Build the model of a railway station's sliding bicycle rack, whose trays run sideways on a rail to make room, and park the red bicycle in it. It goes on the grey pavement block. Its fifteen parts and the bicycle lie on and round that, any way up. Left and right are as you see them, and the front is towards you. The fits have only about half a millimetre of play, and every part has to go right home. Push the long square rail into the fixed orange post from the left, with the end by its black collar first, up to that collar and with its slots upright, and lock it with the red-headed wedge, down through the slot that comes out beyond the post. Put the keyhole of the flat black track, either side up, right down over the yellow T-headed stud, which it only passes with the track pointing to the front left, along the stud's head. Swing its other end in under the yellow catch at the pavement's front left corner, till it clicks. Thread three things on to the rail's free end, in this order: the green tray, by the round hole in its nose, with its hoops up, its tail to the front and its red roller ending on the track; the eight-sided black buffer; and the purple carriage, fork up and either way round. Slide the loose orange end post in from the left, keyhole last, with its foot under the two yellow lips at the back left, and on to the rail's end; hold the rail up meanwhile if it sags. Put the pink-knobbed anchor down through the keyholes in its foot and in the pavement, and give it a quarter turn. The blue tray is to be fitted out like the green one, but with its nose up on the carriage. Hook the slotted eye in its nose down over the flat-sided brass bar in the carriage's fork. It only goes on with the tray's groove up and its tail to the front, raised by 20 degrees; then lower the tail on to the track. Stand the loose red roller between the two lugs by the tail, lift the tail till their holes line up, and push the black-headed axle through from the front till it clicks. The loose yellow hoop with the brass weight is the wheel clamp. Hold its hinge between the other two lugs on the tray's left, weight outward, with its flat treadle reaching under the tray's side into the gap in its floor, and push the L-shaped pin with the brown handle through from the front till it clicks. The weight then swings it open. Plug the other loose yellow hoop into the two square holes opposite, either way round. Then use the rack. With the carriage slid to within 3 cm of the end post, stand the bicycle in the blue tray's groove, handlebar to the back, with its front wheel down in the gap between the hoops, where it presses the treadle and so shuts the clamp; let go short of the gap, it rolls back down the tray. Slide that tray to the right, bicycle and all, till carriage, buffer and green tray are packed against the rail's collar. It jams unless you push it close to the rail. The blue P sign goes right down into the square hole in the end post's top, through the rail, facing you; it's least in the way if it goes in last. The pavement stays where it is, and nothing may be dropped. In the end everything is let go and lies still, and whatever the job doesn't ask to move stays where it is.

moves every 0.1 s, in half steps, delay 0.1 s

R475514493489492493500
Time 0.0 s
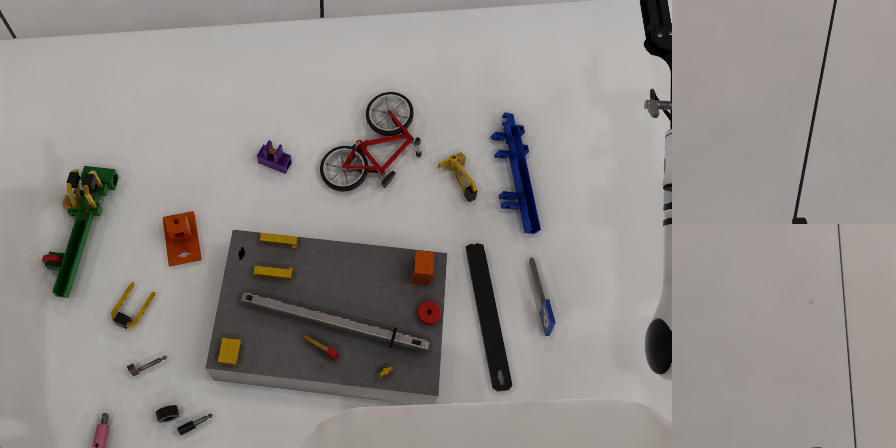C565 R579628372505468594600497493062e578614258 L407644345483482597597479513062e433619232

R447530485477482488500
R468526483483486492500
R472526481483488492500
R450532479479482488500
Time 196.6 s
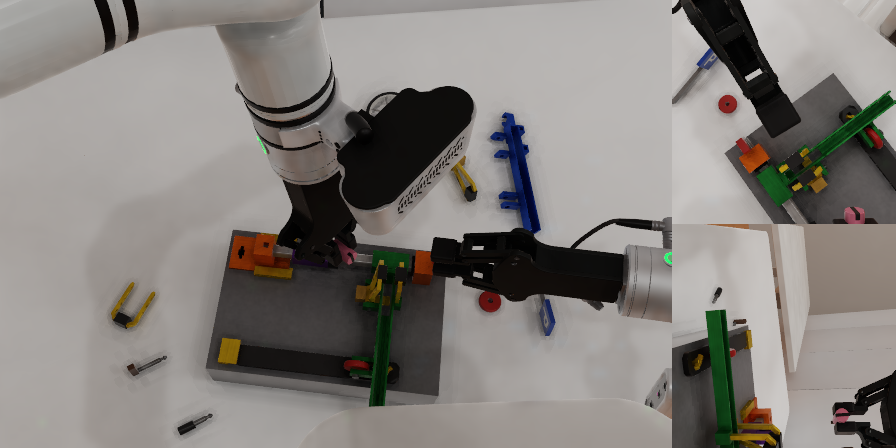C565 R517645309404518520483402507020e601609243 L498650312515599491433504426011e446559286

hold
hold
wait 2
R470506497
R448512495
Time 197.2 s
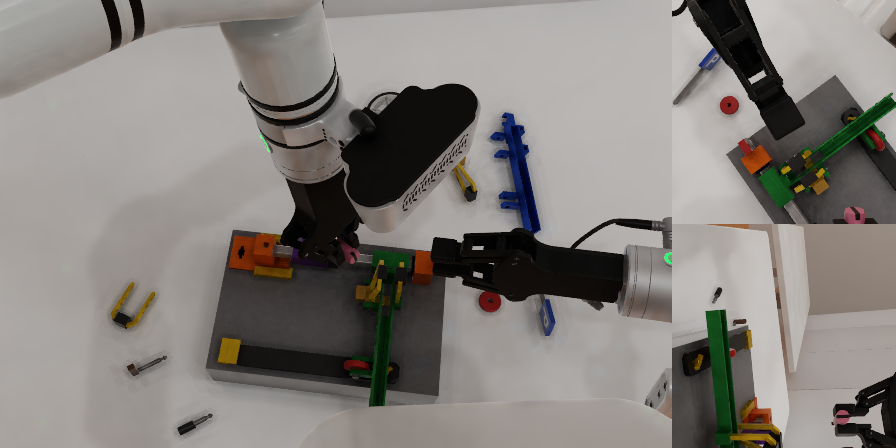C565 R516645309404519521482402507020e600609243 L499650312515598491433504426011e446559286

R448510493
R460508500
R464506502
R466504500
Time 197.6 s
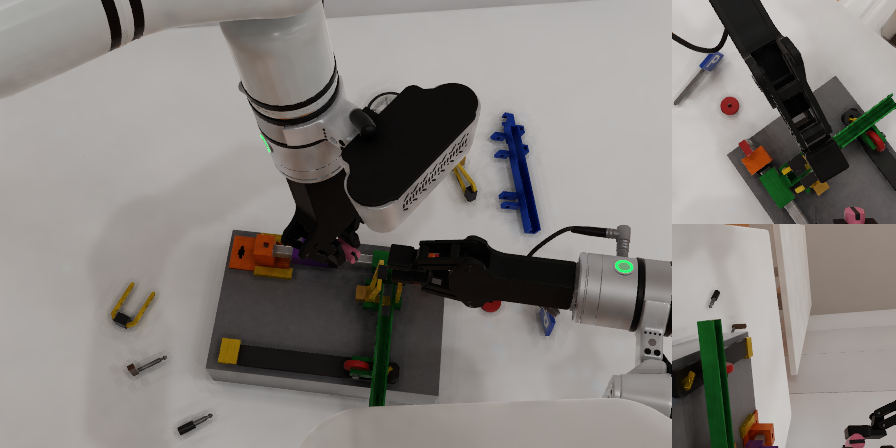C565 R507648308404519521483402507020e597612243 L499650312515598491433504426011e446559286

R474502499502500502500
R480502502
R481502504
R481502504
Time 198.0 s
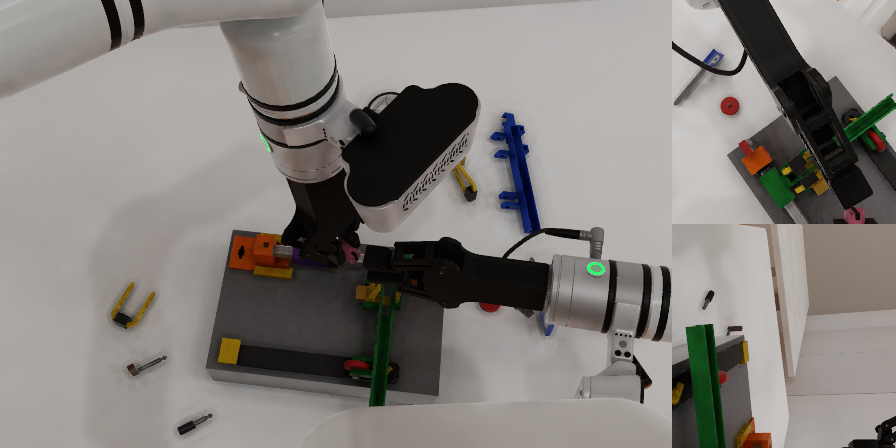C565 R503648309404518521483402507020e594613244 L499650312515598491433504426011e446559286

R482502502
R484504502
R488502503500500500495
R488502503500500500495
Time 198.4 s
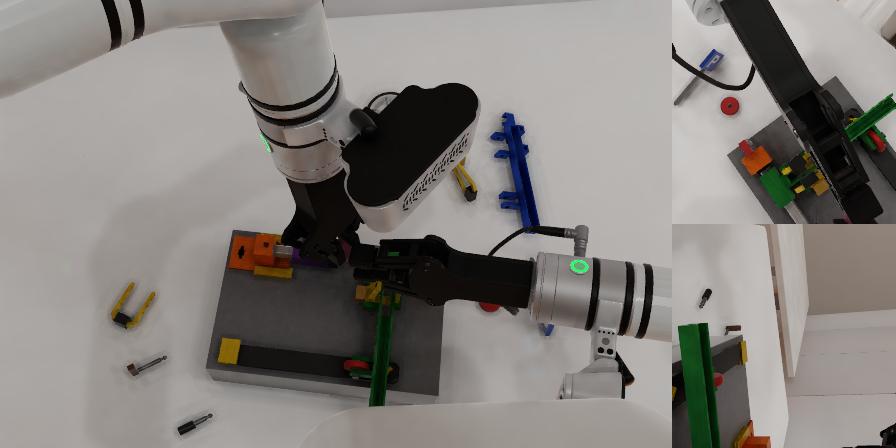C565 R501648309404517521484402507020e593613244 L499650312515598491433504426011e446559286

R490500501500498500482
R494500499500498500484
R498500500500500500490
R498500500500500500490
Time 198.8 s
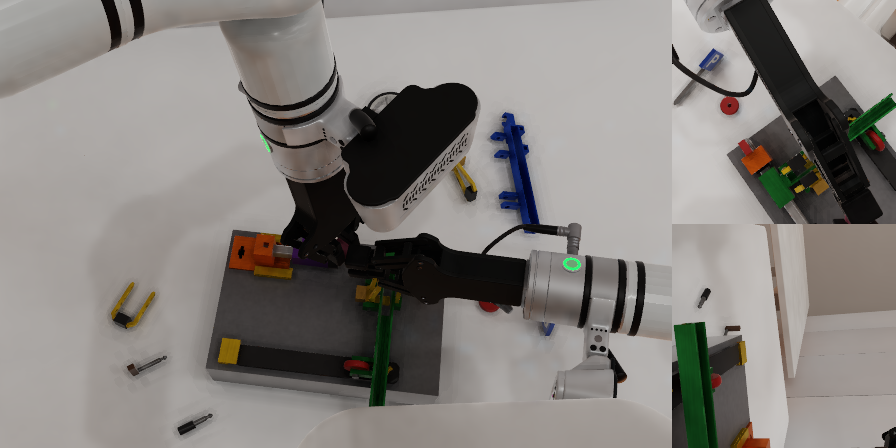C565 R500648309404518521483402507011e592613245 L499650312515598491433503426011e446559286

R498500500500500500490
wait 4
L500500500500500500514
L500500500500500500508
L500500500500500500505
hold
hold
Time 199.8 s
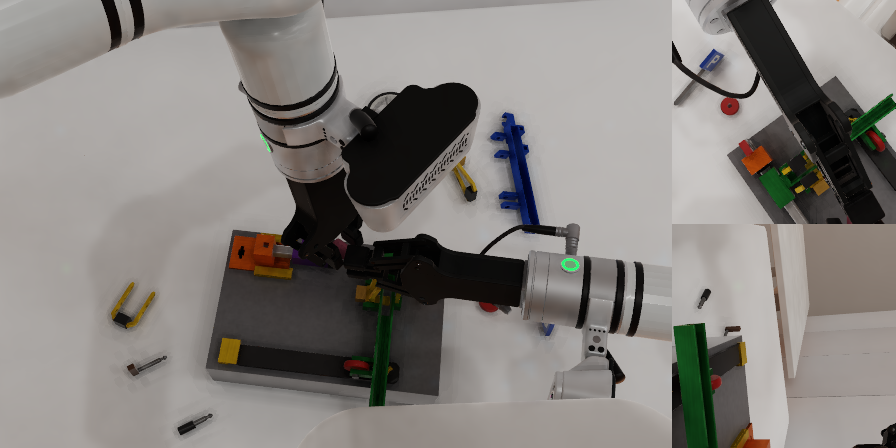C565 R499649309404518521483402507011e592614245 L499650312515598491433504426019e446558286

hold
L494470501
L489440505
L489448509
L465476508502486496500
L439490504505474492500
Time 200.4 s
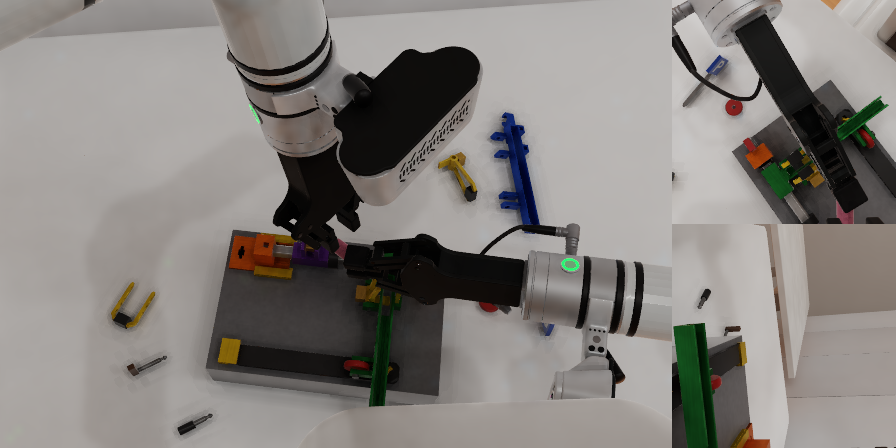C565 R499649309404518521483402507011e593613245 L497642312516598491434504425019e443554286

R494494503490502497490 L427514507505472490500
R487488507479504492490 L433538505503474488500
R485488507479504490490 L439546502501474490500
R487494509481504490491 L440550500501476492500
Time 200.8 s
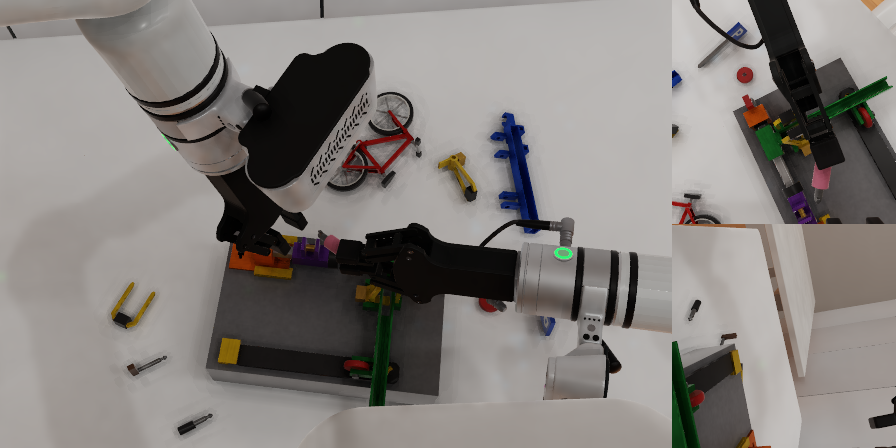C565 R497647310405524521480404521011e595612246 L484647313525597498451511413019e424556280

R487498509481504490491 L442552500501476490500
R487500509481504490491 L438554500501476490500
R491500505490500495491 L458536500501484494500
R491502505491502493491 L460536498499484494500
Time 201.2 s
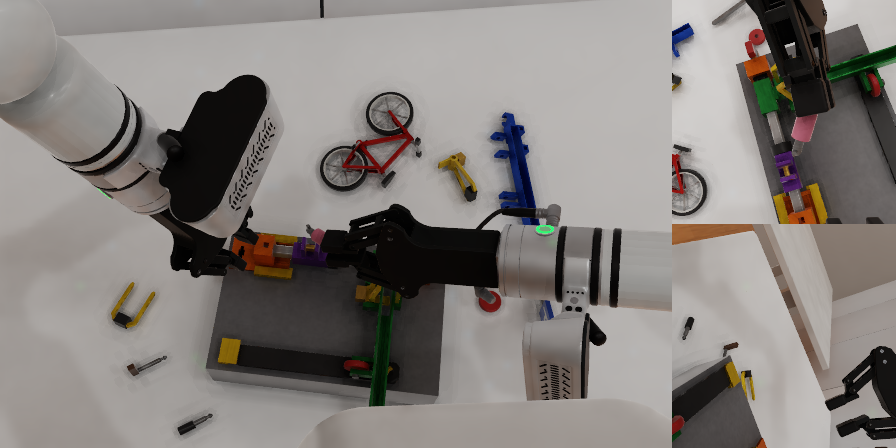C565 R495646311407531519477409533011e598609251 L475655313531595503464515408019e414562275

R489504507481506492490 L456544499499480490500
R485500509481504490491 L440556498499476490500
R491502507491502493491 L458536500499484494500
R491502507491504493491 L462538500499484494500
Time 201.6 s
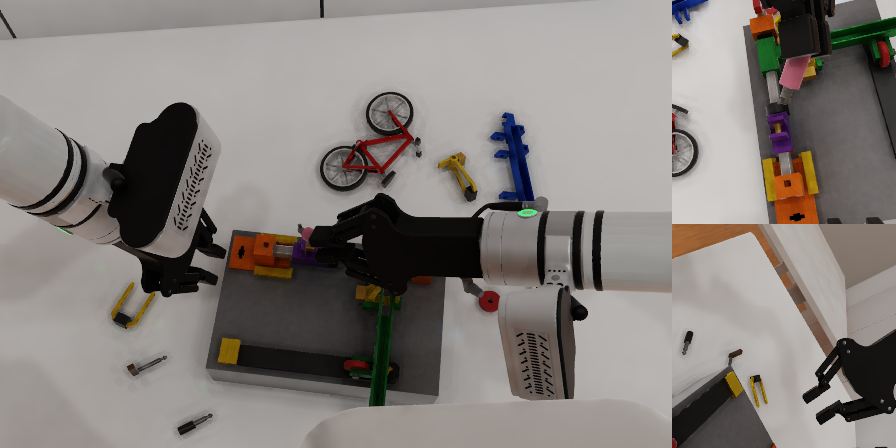C565 R492647313409538518474415546011e600605256 L468664313537593507476517404019e407568268

R487510505481508492490 L459546504499480490500
R485506509483506490491 L446562494497478490500
R491504507491502493491e504474537 L468540497497484494500
R491502509493504493491e502472538 L472542495497486494500
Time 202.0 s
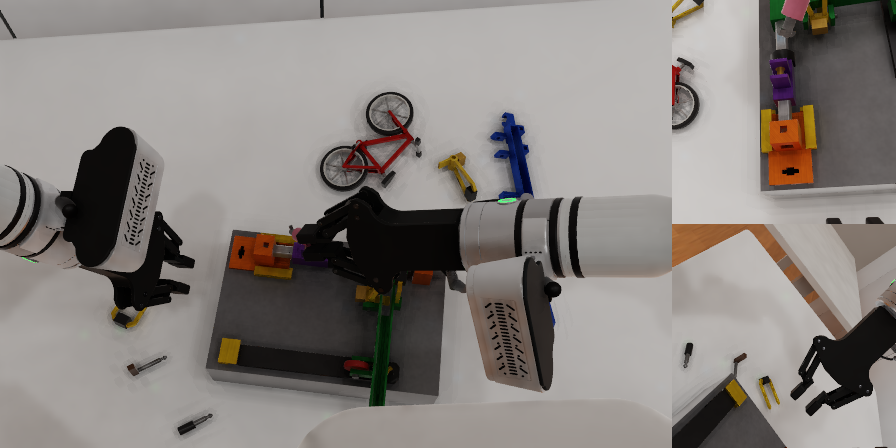C565 R490648313412545517472423558011e600601263 L460672314541591512488518402019e403575262

R489508509483508492490 L472554499499486490500e501554472
R485506511483508490490 L458570494495482491500
R491504507491504493491 L477546492495488493500
R487504509487506491491 L495518493496494498500
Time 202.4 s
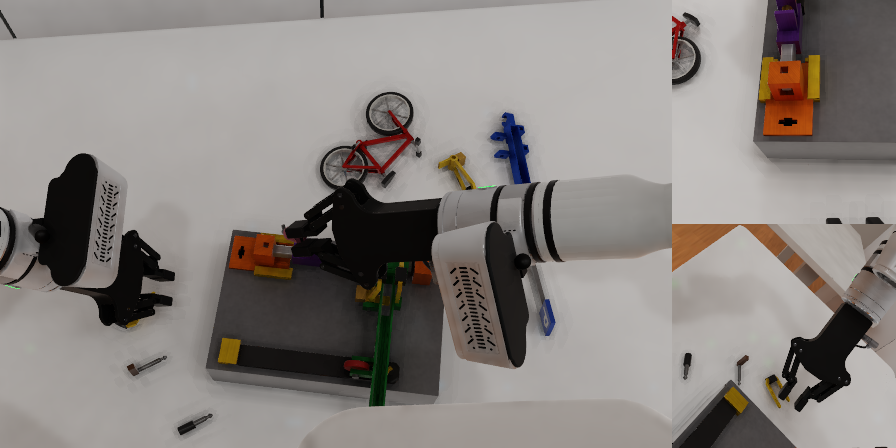C565 R488650315416551516472433569011e599596271 L453682314544588515497518402019e403583258

R483512510473514487490
R476508518475514485491
R478512518476516483491
R476514516476516483491
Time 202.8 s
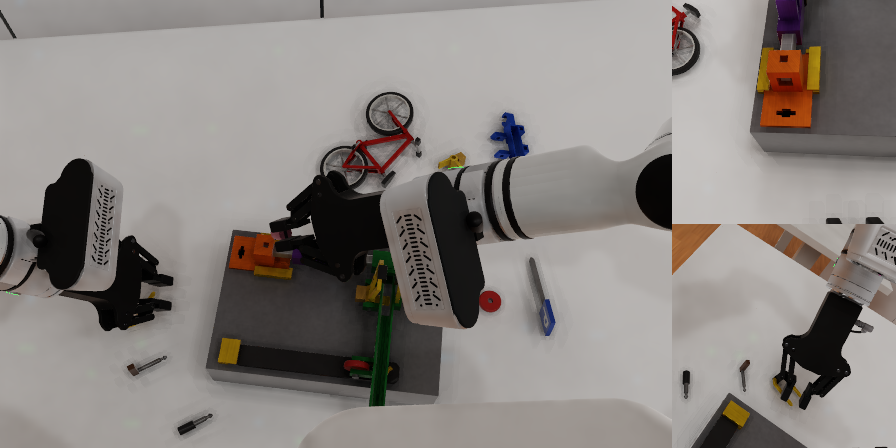C565 R483653317423563513477453585011e593588282 L453683314545588515499517401019e403584257

R476514514476518483491
R475514511476520483491
R475514509476518483491
R475518511476520483491
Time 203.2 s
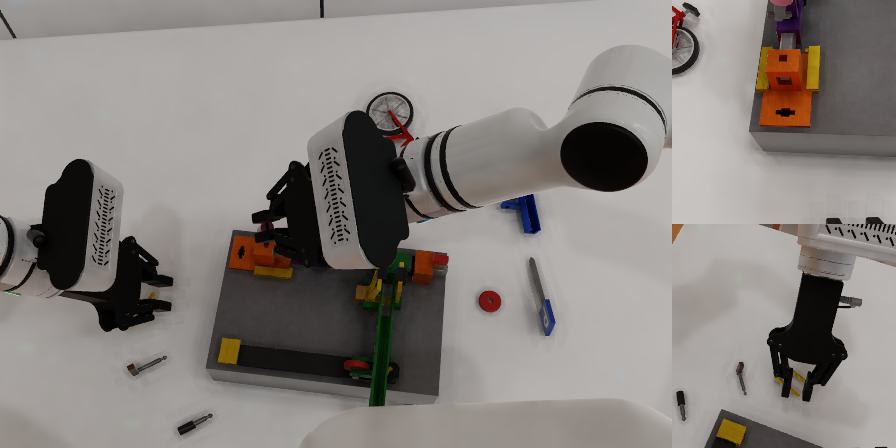C565 R479656320433574511487474596011e582583290 L453683314545588514499517401019e403584257

R475520511476522483491
R473522509478522484491
R473526509478524484491
R477528506483518486491
